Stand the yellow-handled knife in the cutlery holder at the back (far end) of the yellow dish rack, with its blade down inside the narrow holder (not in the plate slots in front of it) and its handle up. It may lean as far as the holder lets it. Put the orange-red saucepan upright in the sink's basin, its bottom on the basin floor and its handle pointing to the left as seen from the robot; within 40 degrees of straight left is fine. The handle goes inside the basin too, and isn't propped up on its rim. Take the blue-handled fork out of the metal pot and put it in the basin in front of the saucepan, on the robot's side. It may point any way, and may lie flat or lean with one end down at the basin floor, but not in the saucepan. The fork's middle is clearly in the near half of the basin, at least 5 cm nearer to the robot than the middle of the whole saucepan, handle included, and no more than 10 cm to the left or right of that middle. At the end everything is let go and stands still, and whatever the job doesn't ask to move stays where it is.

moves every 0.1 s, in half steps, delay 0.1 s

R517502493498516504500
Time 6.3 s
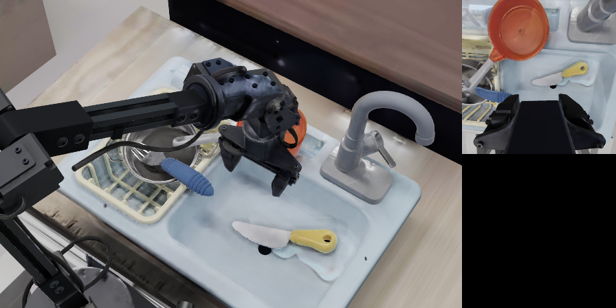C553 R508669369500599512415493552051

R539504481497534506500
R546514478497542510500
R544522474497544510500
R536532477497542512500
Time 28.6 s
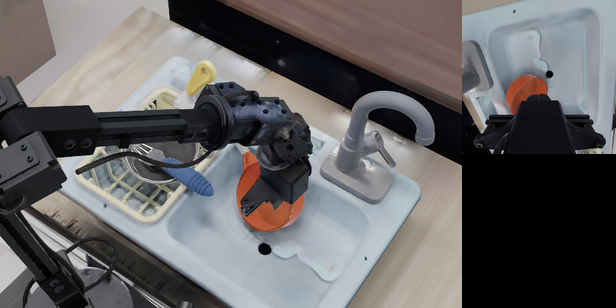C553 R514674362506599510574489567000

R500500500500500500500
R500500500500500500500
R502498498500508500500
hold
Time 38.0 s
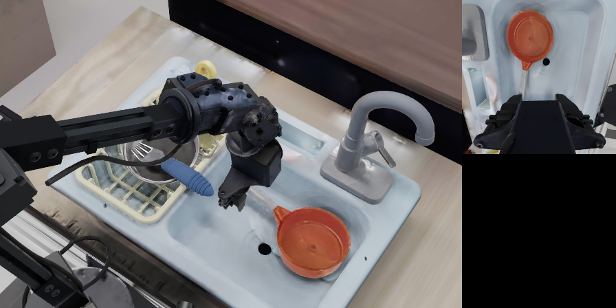C553 R505670366506599510556488582043

R459504517492502503500
R465504515492502503500
R469506513490500505500
R473506508490502505500
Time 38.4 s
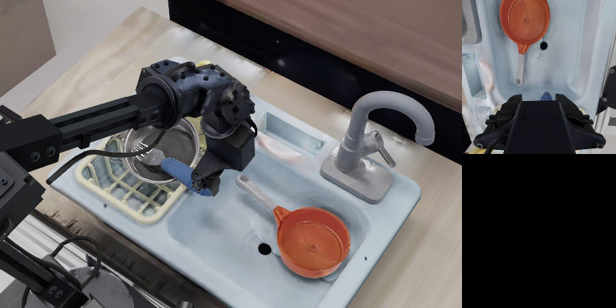C553 R498671371504600507559492580043

R477504508492502503500
R479506508492502503500
R479508508490502505500
R480510506492502505500
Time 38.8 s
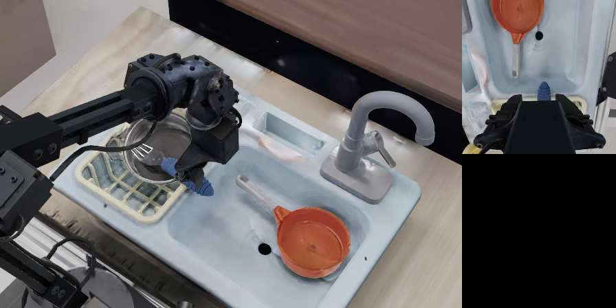C553 R494672373502600504563495578043

R484512503494500502500
R486510503
R488512503
R490514503
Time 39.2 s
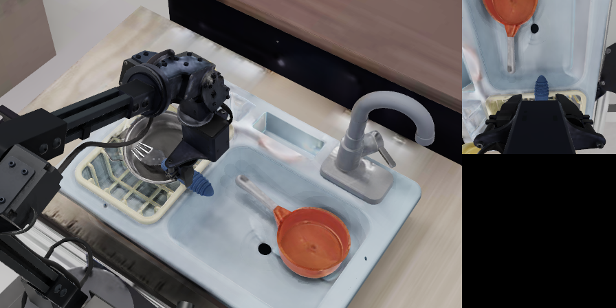C553 R491673374500600502564498577043

R490514503
R494510500
R496508496
R498506498
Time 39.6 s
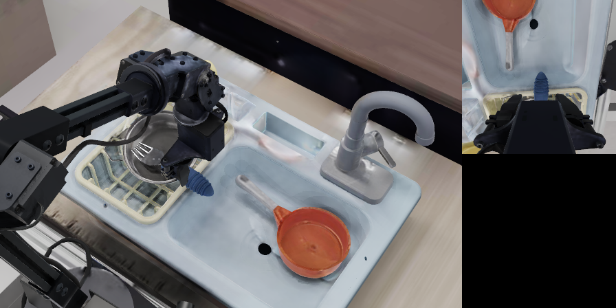C553 R490674375500600502564499577043

R498506496
R498504498
R500504498
R500504498
hold
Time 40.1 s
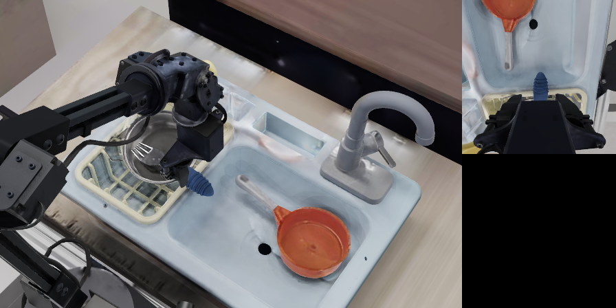C553 R490674375500600501563499578043

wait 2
R500508500
R498516498
R500518496
R500516498
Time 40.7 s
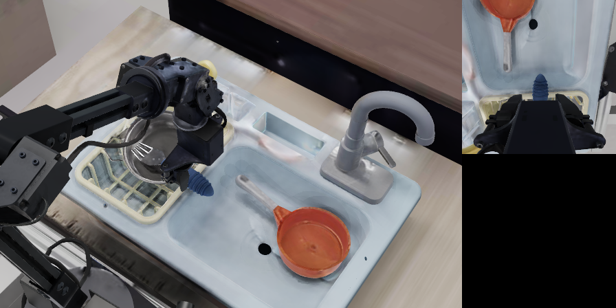C553 R490676375500600501563499578043

R500512500
R500512500
R502514500
R500512498
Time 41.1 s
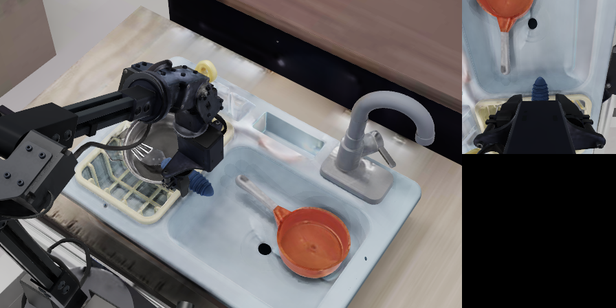C553 R490679375500600501563499578043

R500506500500500502460
R500500500500500502460
R500500500500500502471
R502500500500500500476
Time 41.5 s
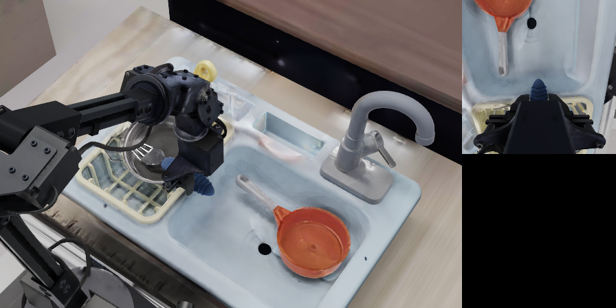C553 R490681374500600500563500578024

R500498500500500500476
R500500500500502502476
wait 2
R507488493
R515476487
R528462476
R540450469
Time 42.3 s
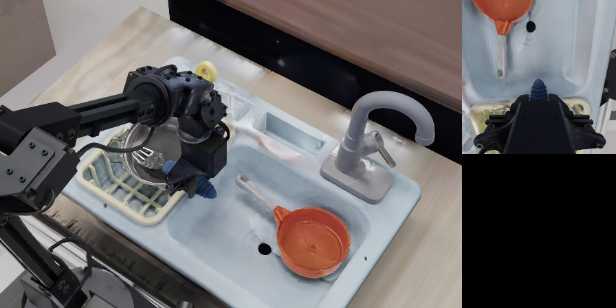C553 R491679372499600499561502579024

R547460458
R548474448
R540482451
R536494451500504504490
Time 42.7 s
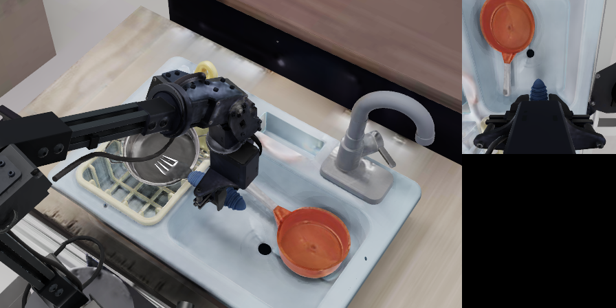C553 R500674364500600499561501579024

R536506445499502508490
R523504462498506506490
R512518471497506510490
R510532471497500514490
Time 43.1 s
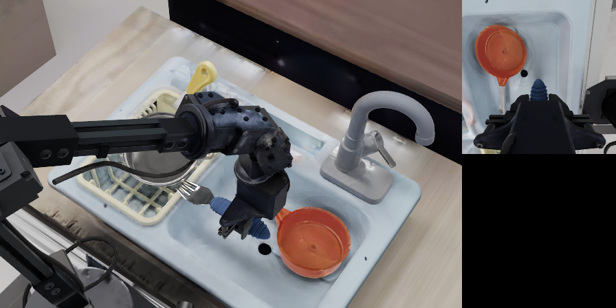C553 R506675355497600498561504579024

R506540475495502516490
R499542486495502516490
R498538494495500514490
R498534494495500514490
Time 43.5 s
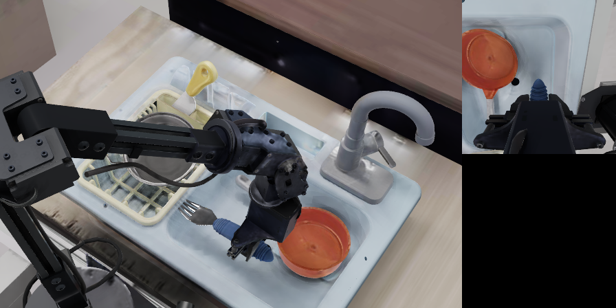C553 R507682352486599494559513580024

R498530496495500514490
R500524498497500514490
R500522498499500512490
R500522500499500508490
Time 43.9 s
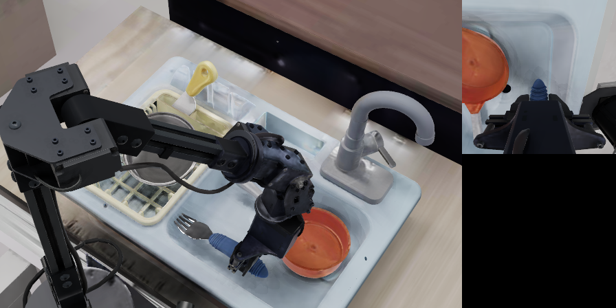C553 R506688350476596490556523579024

R500512502
R500512502
R500512502
R500514502
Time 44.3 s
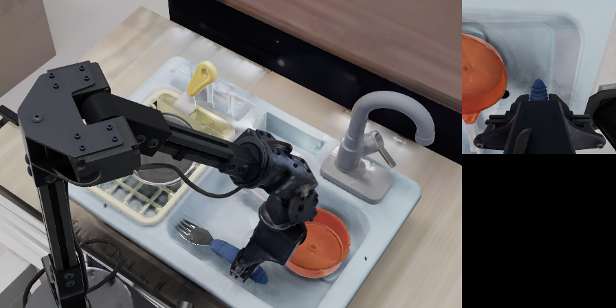C553 R506691350473596489556525579024

R502514502
R500514502
R500516502
R498508502
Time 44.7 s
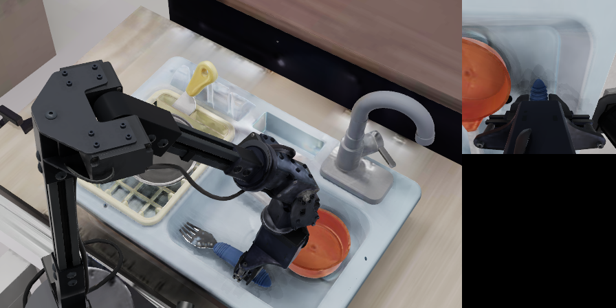C553 R507693350474596490557524579024

R498504500
hold
hold
R498500500500502502514
R498500502500502502509
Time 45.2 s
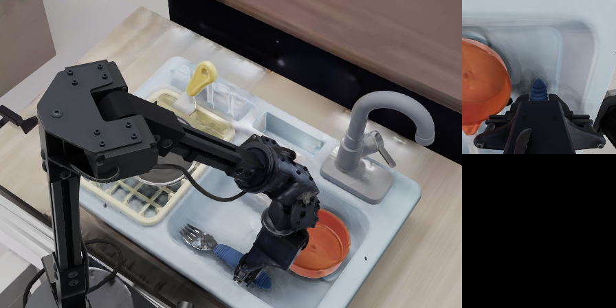C553 R507694350474596490557524579025

R498496500500502500507
R502492502
R512454505
R523418508
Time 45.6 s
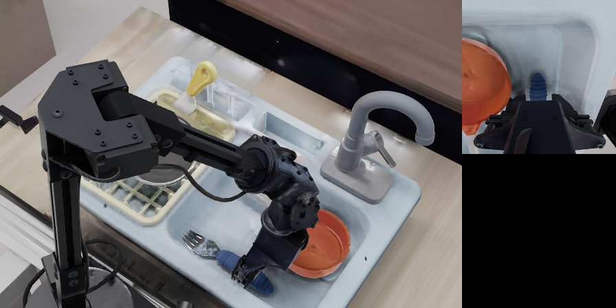C553 R506693350472596490556525579033

R525392508
R512384505
R506402500
R506422498
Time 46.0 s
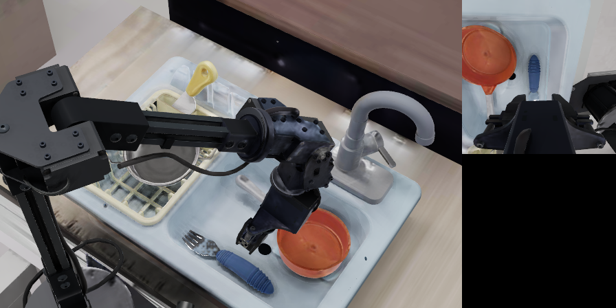C553 R508675353471595491555524580033

R504456496
R504480496
R502492494
R502492494
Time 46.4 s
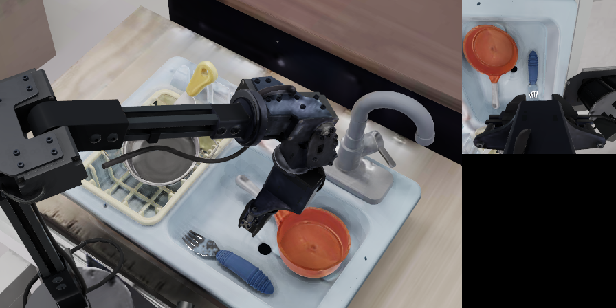C553 R508668353473596491555523580033

R502492494
R500492496
R502494496
R502496498
hold
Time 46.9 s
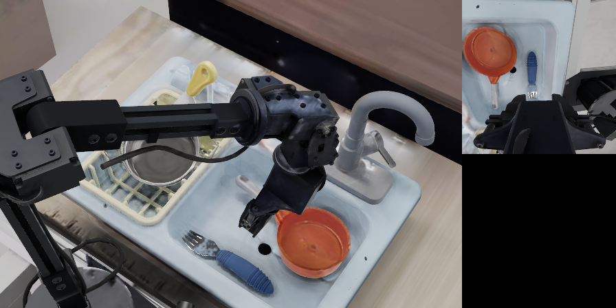C553 R509667352473596491556524580033

hold
hold
hold
hold
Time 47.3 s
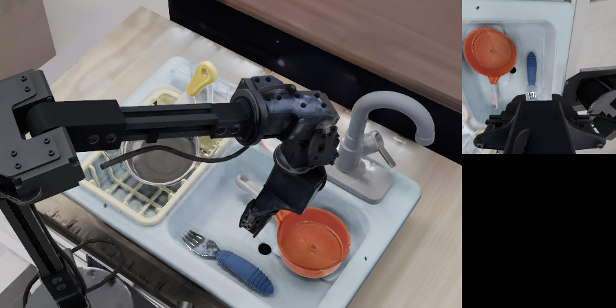C553 R509667352473596490556524580033

hold
hold
hold
hold
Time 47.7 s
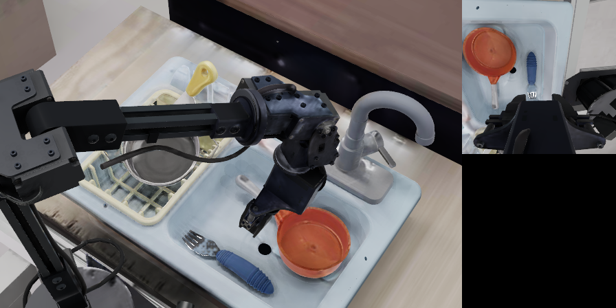C553 R509667352473596490556524580033

hold
hold
hold
hold
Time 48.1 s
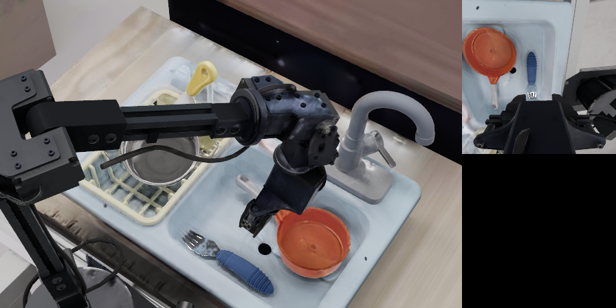C553 R509667352473596490556524579033

done
